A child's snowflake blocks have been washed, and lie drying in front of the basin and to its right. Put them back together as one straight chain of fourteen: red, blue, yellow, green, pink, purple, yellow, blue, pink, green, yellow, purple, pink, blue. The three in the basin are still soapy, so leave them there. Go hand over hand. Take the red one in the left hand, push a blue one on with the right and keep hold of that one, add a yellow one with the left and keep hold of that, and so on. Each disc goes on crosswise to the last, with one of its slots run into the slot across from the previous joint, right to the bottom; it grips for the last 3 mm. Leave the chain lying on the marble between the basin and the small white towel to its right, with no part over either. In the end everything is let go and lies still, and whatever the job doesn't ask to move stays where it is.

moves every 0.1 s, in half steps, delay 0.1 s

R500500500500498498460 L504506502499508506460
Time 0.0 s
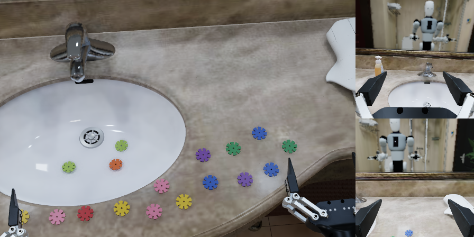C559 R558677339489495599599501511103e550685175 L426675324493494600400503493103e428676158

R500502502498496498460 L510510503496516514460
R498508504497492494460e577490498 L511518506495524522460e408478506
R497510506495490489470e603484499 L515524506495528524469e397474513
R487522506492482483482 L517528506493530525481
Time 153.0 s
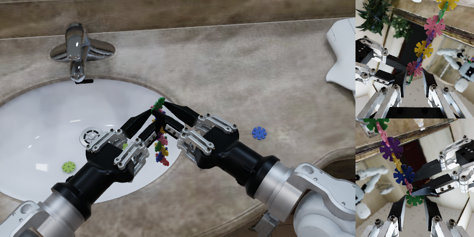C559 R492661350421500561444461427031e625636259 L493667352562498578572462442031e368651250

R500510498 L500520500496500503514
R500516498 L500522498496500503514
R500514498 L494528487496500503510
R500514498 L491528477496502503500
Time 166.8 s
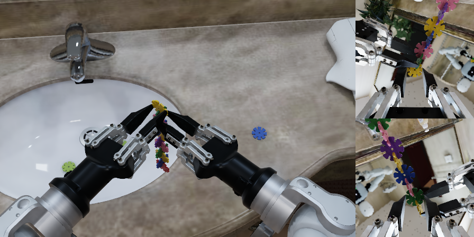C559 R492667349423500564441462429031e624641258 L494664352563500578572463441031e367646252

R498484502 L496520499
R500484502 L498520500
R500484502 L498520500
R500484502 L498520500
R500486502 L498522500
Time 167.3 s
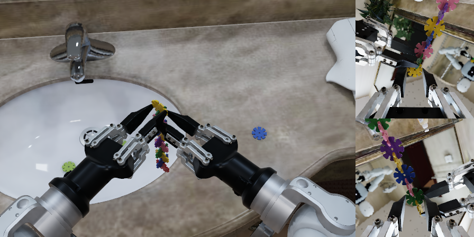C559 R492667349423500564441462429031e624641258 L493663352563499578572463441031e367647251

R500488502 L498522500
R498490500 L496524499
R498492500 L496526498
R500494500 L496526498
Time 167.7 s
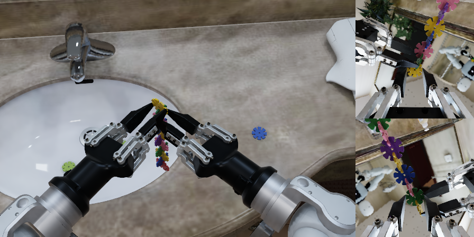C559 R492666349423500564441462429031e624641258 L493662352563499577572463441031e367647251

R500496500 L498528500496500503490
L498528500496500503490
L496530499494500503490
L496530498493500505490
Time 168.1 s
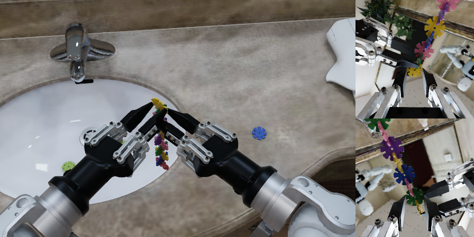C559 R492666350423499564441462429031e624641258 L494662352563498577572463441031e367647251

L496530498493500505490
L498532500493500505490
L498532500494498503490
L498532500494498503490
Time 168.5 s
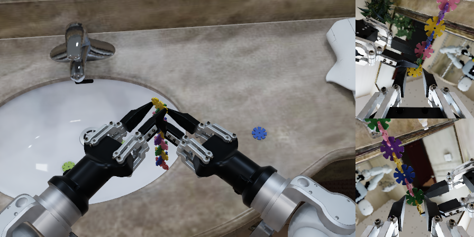C559 R492665350423499564441462429031e624641258 L494662352563498577572464440031e366647251

L496532498494500503490
L496532498493500505490
L496532498493500505490
L498532500493500505490
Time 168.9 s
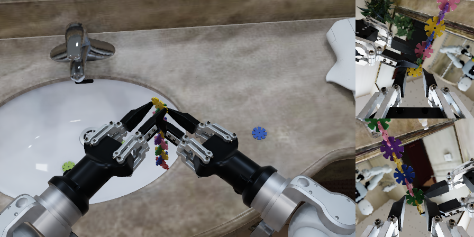C559 R492665349423499564441462429031e624641258 L494662352563498577572464440031e367647251

L498532500494500503490
R500512500498500500504 L498522500496500501490
R498522500496500498500 L500512502498498500490
R500522500496500498514 L500514500
R500520498496500498513 L500514500
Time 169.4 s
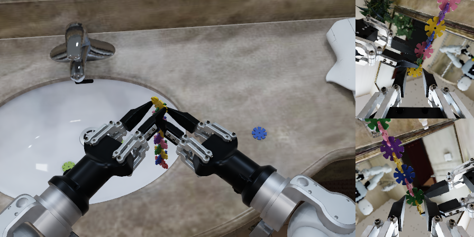C559 R492665350423498564441462429034e624641257 L493662352563498578572463441031e367647251

R514522488497500496510 L500514498
R525526477495500495500 L500510500
R538534469484506496500 L500510500
R547544468472514496500 L500510500
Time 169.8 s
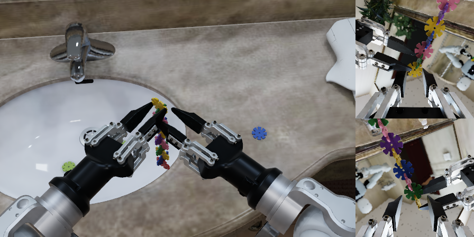C559 R495664348424499565441462429043e625639255 L493662352563498578572463441031e367647251

R544560473465520493500 L500508500
R539574481461524491500 L500506500
R532578488461522493500 L500508500
R527578493460522495500 L500508502
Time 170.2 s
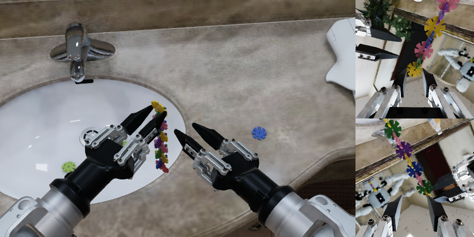C559 R503672346435516575430449450043e628634251 L493665352563500578572463442031e367648251

R528578500461522493500 L500508500
R524572499461522493500 L500508500e503514492
R528566504463522493500e491524507 L502510500e503514492
R528562502464520495500e491526509 L500510502498500500490
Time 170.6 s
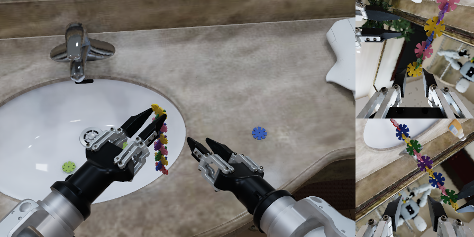C559 R508682348449537578422441477043e627636253 L493667352563500578572463442031e367649251

R534566502462522495500 L500508500
R534566502463522493500 L500506500
R533560506465522493500 L500506500
R535560507464522495500 L500504500
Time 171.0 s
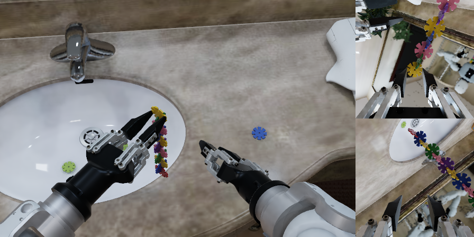C559 R514691351461554575420440502043e625640256 L493669352563501578572462442031e368650250

R537558507464522495500
R539556507463522493500
R539554507465522493500
R537552509464520495500 Le503510494
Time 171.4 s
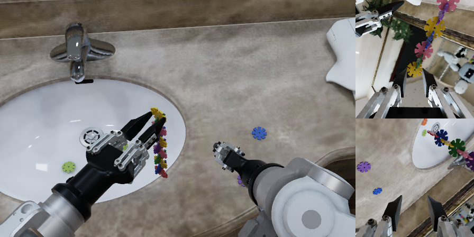C559 R521699353474571565422445529043e621643262 L493670352563501578572462442031e368650250

R537558507462522495500 Le503510494
R537558509465522493500
R534560504465522493500
R532562502464522495500
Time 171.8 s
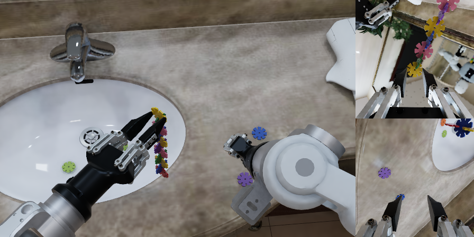C559 R528709356487587547429458556043e615647270 L493669352563500578572462442031e368651250

R528562502464522495500
R528564500462522495500
R522566499462522495500
R522568499462522495500
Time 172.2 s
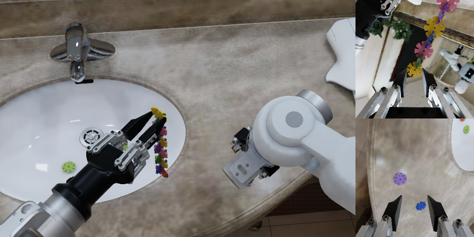C559 R533719358494596527439475576043e608650279 L493669352563500578572462442031e368651249

R515564494464520495500e462492547
R513558490471518494500e468480544
R519548492477512493500
R515534490484506496500
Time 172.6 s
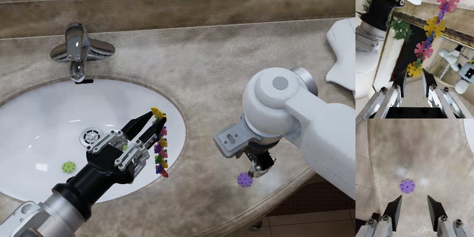C559 R534728359497599511449489586043e601649286 L493669352563500578572462442031e368651249

R512532487488502496500e494482517
R508534483488502496500e496474518
R516532488491502495500
R514530488491500495500
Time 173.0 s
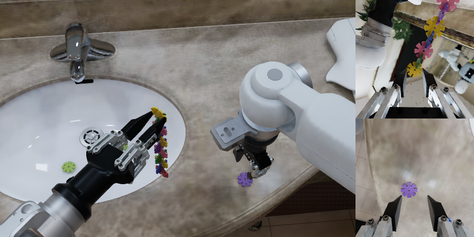C559 R534731359498600506453494588043e599646289 L493669352563500578572462442031e368651249

R510532485490500497500
R510532483490500497500e494482513 Le503510494
R512532481490502497500e496474516 Le503510494
R518522488493500495500
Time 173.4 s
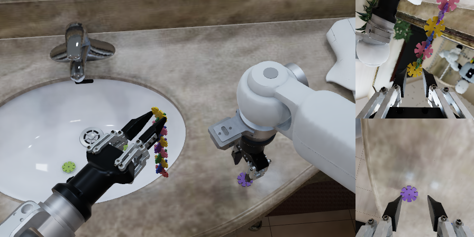C559 R534734359498600503454497589043e598645291 L493669352563500578572462442031e368652249

R514518488494498497500
R510516485494498497500
R510518483494498497500
R510516483494498497500
R512516483494498497500
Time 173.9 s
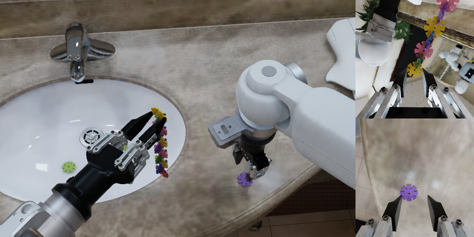C559 R535735359500600502455498589043e597643293 L493669352563500578572462442031e368652249

R508514487
R505510491
R503506494
hold
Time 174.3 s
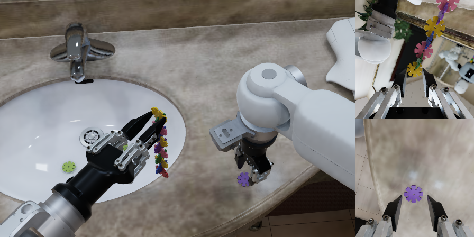C559 R535737357500600500454500589043e597643293 L493669352563500578572462442031e368652249

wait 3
R500506500
R500510500
R500512500
R498508502e501482508
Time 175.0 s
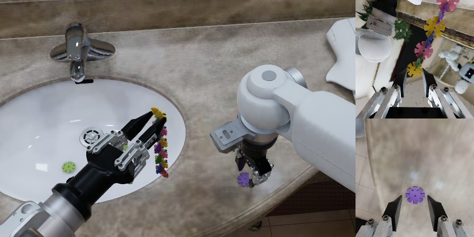C559 R536738357500600499454501589043e597643293 L493669352563500578572462442031e368652249

R500504502500500500496e501480508
R504500502
R504500502
R501500504
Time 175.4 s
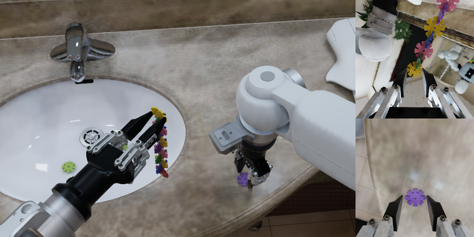C559 R535739357500600499454501589041e597641294 L493669352563500578572462442031e368652249

R501500504
R501500504
R502500502502500500476
R502500502502500500477
R502502500500500500484
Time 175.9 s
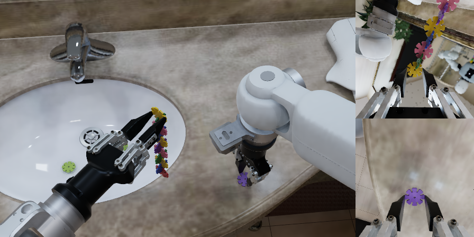C559 R536739357500600500454500589031e597641293 L493669352563500578572462442031e368652249

R500502498500500500487
R500502498500500500487
R500500498500500500487
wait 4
R500490500504498501490
R500478500506496501490
R498454504518486502490
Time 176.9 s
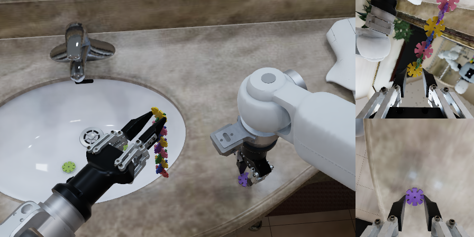C559 R536738357500600501453499588031e599641292 L493669352563500578572462442031e368652249

R493432507530478504490
R490424503534476504490e555454465
R488426500534476504490e551456464
R488426500534476502490
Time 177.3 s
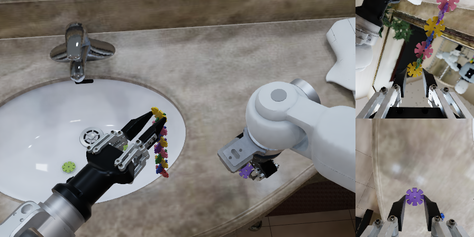C559 R534725357496597523440479577031e608634285 L493669352563500578572462442031e368652249

R484428498534476502490
R480430495534476504490
R481430493532476504490
R481432493532476502490
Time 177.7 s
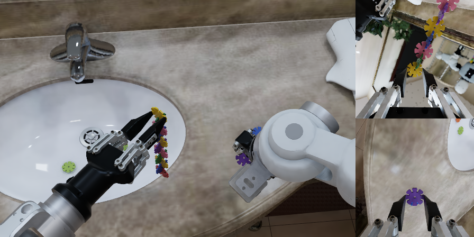C559 R531712357489590542430463561031e616630278 L493669352563500578572462442031e368652249

R478430495534476502490
R479434491532476504490
R479434491532476504490
R481434491532476502490e527494447
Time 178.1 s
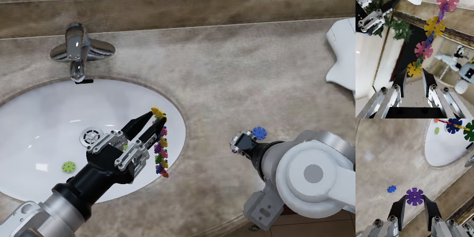C559 R527698356479577560422449538031e622626269 L493669352563500578572462442031e368652249

R479438489530476502490e525496447
R479438491530476504490
R481438491532478504490
R483436492532478502490
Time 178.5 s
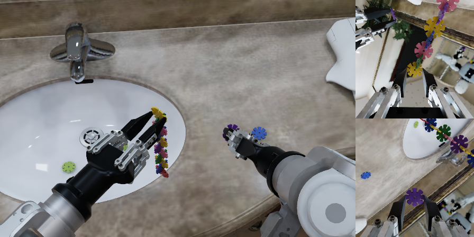C559 R522685355466561571419442511031e627624259 L493669352563500578572462442031e368652249

R481442490530478502490
R483440492532478502490
R483442492530478504490
R481442493530478504490
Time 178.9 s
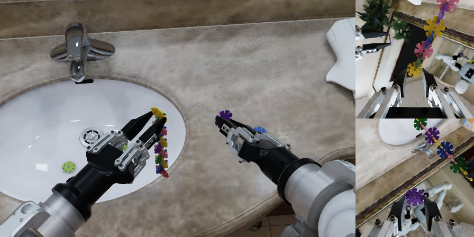C559 R517670352450540577422441479031e630621250 L493669352563500578572462442031e368652249

R478442495532478502490
R472446496532478502490
R468450498530478502490
R460460501530478502490
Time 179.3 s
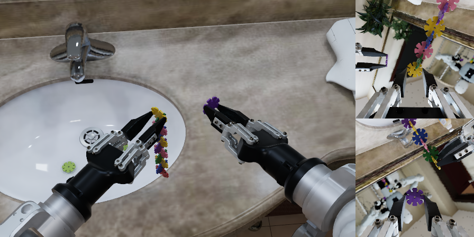C559 R511659350438523575428447456031e631620247 L493669352563500578572462442031e368652249

R449466502532478502490
R445484501530480504490
R449498504524482503490
R459506503518486502490e486538532
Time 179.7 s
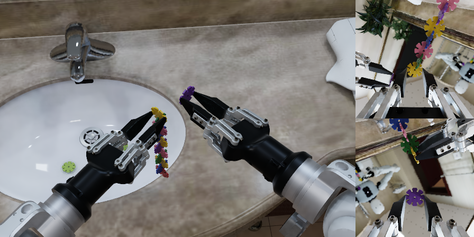C559 R500653349425504566438459433031e629624253 L493669352563500578572462442031e368652249

R469510504510494501490e487534523
R477514503
R482512502
R485506504
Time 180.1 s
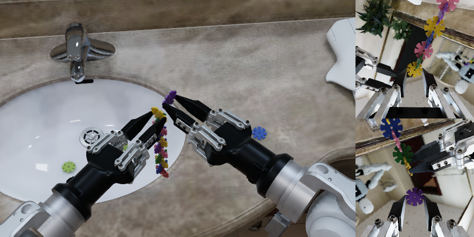C559 R495656349424501565440462430031e627629258 L493669352563500578572462442031e368652249

R485508504
R486508502
R488508500
R488508502
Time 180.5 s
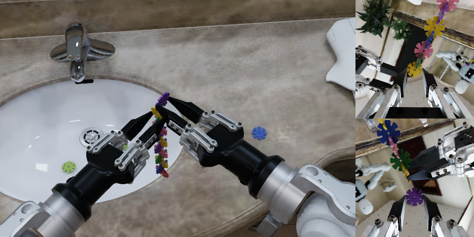C559 R493658349424501565440462430031e626631260 L493669352563500578572462442031e368652249

R492504503
R496500501
hold
hold
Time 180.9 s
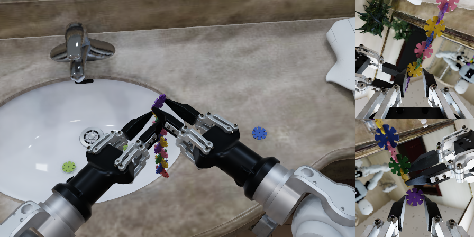C559 R492659349424501565440462430031e625632261 L493669352563500578572462442031e368652249

hold
R499504504500498500490
R499510506
R499516504
R498516500
R498512498
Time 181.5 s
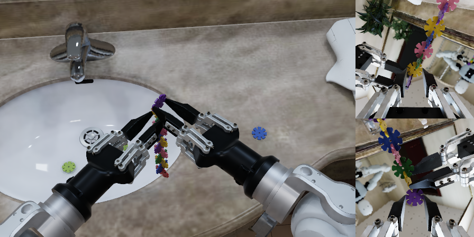C559 R492661350423501564441462429031e625632261 L493669352563500578572462442031e368652249

R500512498 L500496500
R500514498 L500494500
R500514498 L500492500
R500516498496498498490 L500486500504498499490
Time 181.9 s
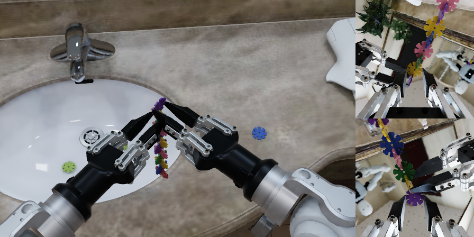C559 R492662350423500564441462429031e624633262 L493670352563501578572462442031e368652249

R502520498 L500478500504498497490
R504518499e501510492 L502480500
R504516499e501510492 L502482500
R504516501 L502482500
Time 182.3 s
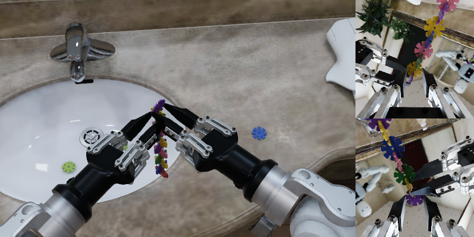C559 R492663350422500563442462428031e624634261 L493669352562500578573462443031e368652249

R502516500 L500482500
R502516500 L500482500
R504516501 L502484500
R504518501 L502486500
R504518499495500495490 L502488500
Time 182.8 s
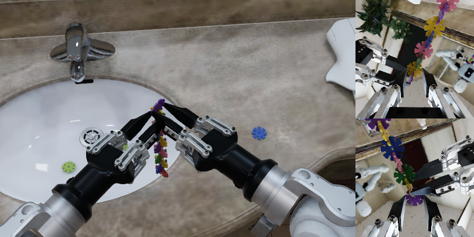C559 R492662350422500563442462428031e624634261 L493669352562500579573462443031e368652248

R504520499495502495490 L502488500
R504520499 L502490500
R504522499 L502492500
R504522499 L502494500
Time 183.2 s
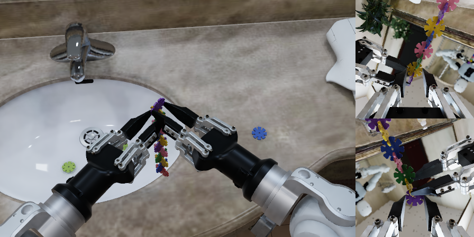C559 R492662350423500563441462428031e624634261 L493668352562500579573462443031e368652249

R504522499 L502494500
R502512500498500500490 L500504500500502500505
R502504500500500502490 L500514500498502502500
R502510500 L500518498498500504514
R500514500 L500520498496500503514
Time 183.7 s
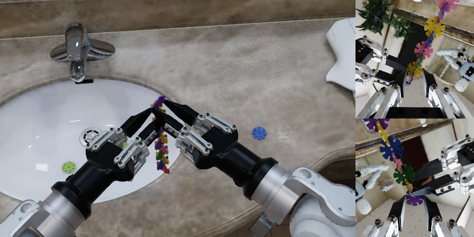C559 R492661350423498564442462428031e624634261 L493667353562498578572463442034e368652248

R500514500 L488524482496500503510
R500512498 L478528467
R502512498 L467542457483498508500
R502512500 L457558456468494514500
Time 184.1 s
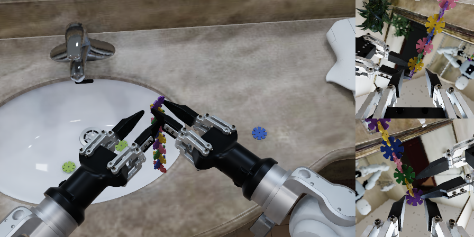C559 R492662350423499563442462428031e624635261 L489667348562500579573462443043e365649245

R502506500 L455578472461490517500
R500502500 L459592487459488519500
R500504500 L457600492457488521500
R500506500 L452594494459488521500
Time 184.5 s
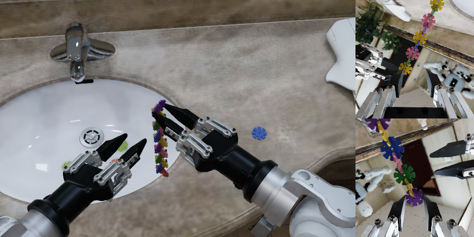C559 R492663350423500564441461429031e624635261 L483676345556523580579458456043e362644241

R498508498e499514494 L446590493459488521500e495494491
R496508498e499516494 L443588489459490521500e497496492
R498508498 L435584486459490519500
R498506498 L434582483459488519500
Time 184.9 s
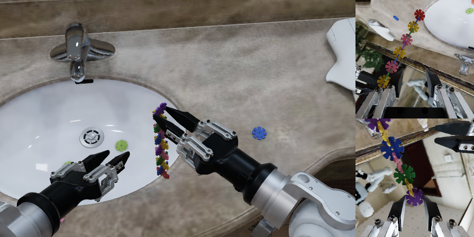C559 R492666350423501564441461429031e624637260 L473690344545551573587458475043e361642240

R498504500 L427578485459488521500
R496506499 L430576481459488521500
R496506498502500498490 L428572483459488521500
R496504498 L428570481459490519500
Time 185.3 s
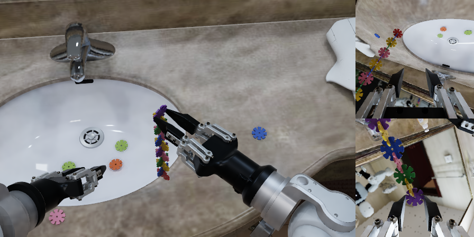C559 R492668350423501564441462429031e624638261 L462700341533573560593464493043e361640243

L426570482459488519500
R496498498 L428574481459488521500
R498498498e499510492 L436578480459490521500
R498498498e499512492 L436582480459490519500
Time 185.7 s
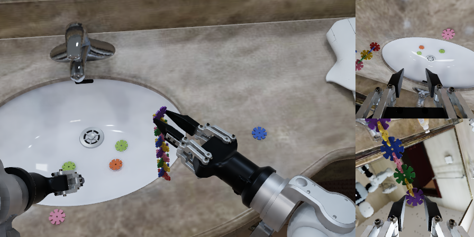C559 R492668350423501564440462429031e624638261 L452709339521588544596473507043e363640249

R498496500 L442586480459490519500
R498496500 L446588481459488519500
L464564483472494513500
L468560484476496513500
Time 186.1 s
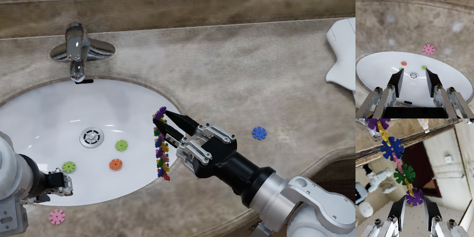C559 R492668350423501564441462429031e624639260 L444720338510597523597486519043e369642258

L470564480472494515500
L474564481472494513500e524488545
L472548484481496510500e510474532
L474542487487498508500
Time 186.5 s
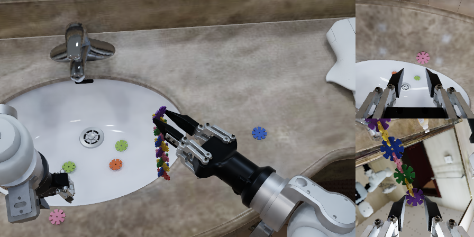C559 R492668350423500564441462429031e624639260 L443728337504599510597494524043e373642266

L480542483487500506500
L482542482487500506500
L478540479487500506500e506480517
L481540477489500507500e504474519
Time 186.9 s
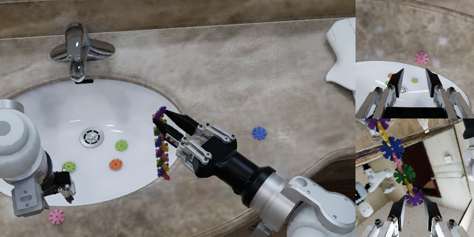C559 R492668350423500564441463429031e624640259 L443732337502600505597497525043e375640270

Re499510494 L476534485491498507500
Re499510492 L480534483489500505500
L480532481489500505500
L480528479491500505500e503488508
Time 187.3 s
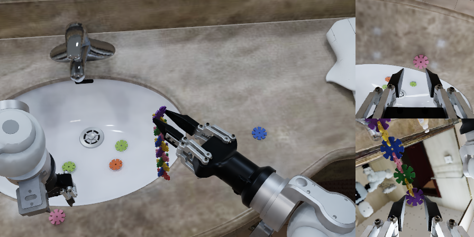C559 R492668350423500564441463429031e624640259 L442734337500600504597499526043e376638272

L480524479491500505500e499486506
L480520483494500503500
L480520483494500503500
L478522481494500503500
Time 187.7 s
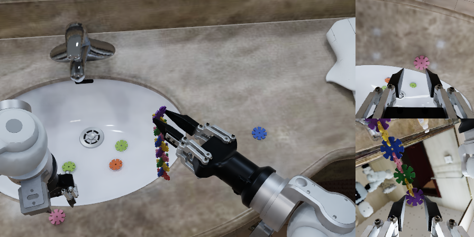C559 R492668350423500564441462429031e624640259 L441736336500600502596500526043e377636274

L486514486
L493508491
L497504496
L496504498
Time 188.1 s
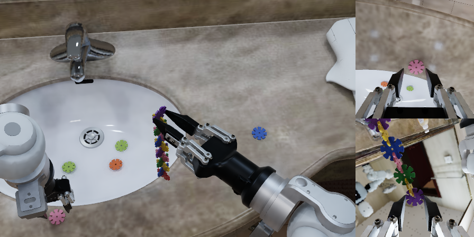C559 R492668350423500564441463429031e624641259 L440737335499600500597501526043e376636273

hold
hold
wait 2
L500506500
L500510500
